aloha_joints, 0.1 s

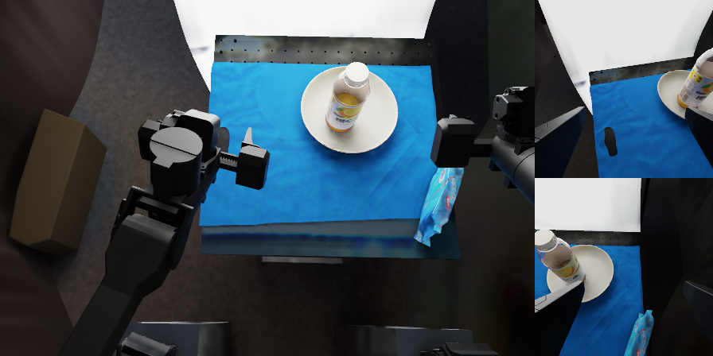R joints 0 70 74 -44 0 -1, 354 -247 282, 76 1 -65, 2 -100 1, 86. L joints -18 67 50 -12 -2 -3, 361 135 227, 84 -24 -48, -26 -97 3, 86. Camera 80 58 844, 31 0 -95, 2 -100 0
[-0.322, 1.165, 0.873, -0.208, -0.043, -0.059, 1.00, 0.006, 1.224, 1.291, -0.774, -0.008, -0.019, 1.00]

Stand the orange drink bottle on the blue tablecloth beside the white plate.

[-0.361, 1.181, 0.835, -0.131, -0.050, -0.056, 1.00, 0.006, 1.224, 1.291, -0.774, -0.008, -0.019, 1.00]
